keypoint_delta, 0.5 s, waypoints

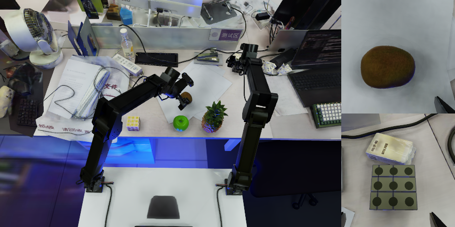R 400 822 735, 19 72 66, 96 0 -27, 78. L 65 831 527, 47 83 28, 53 -1 -85, 87. Camera 911, 2 89 46, 100 -2 0

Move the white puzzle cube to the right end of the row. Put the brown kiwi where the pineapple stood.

R513545539506503497497502498 L535554520502500502490500505
